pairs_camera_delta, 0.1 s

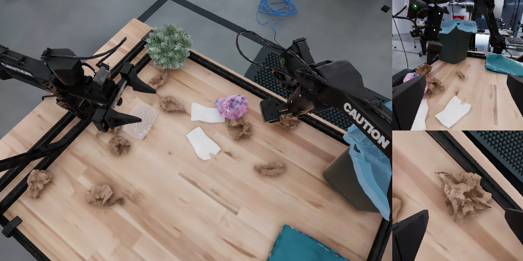R 261 -52 699, 10 16 98, 98 -20 -6, 80. L -126 -62 608, 95 29 -12, -31 85 -43, 80. Camera 710, -1 -41 -91

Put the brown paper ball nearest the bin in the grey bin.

R: position x=+0 y=+2 z=+5 rotation rx=+0.9 ry=+1.5 rz=+9.6 | L: position x=+0 y=+0 z=+0
